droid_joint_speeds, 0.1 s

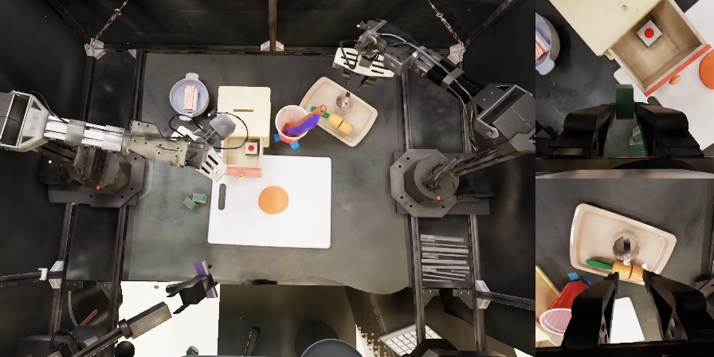R joints -49 -1 18 1 73 56, 248 -238 146, -1 1 -100, -25 -97 0, 29. L joints -6 -7 24 16 71 -59, 24 152 155, 23 -9 -97, -65 -75 -9, 20. Camera -201 -18 1019, 20 1 -98, 3 -100 -1

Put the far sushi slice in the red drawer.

[0.00, 0.00, 0.00, 0.00, 0.00, 0.00, 0.49, 0.04, 0.34, -0.40, 0.11, 0.27, -0.58, 1.00]
